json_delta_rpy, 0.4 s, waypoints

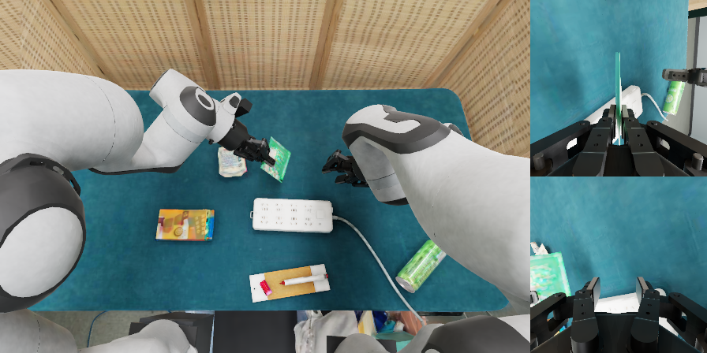R 459 -168 118, 15 46 -88, -33 -81 -48, 41. L 479 11 131, -21 -71 -67, -17 -65 74, 6. Camera 146 -6 854, 37 3 -93, 7 -100 0

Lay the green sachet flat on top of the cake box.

{"right": {"position": {"x": -99.7, "y": -118.3, "z": 25.9}, "rotation": {"roll": -8.8, "pitch": 9.9, "yaw": -9.8}, "grip": 1.00}, "left": {"position": {"x": -99.2, "y": 145.3, "z": 1.6}, "rotation": {"roll": 0.6, "pitch": -1.0, "yaw": 10.8}, "grip": 0.00}}
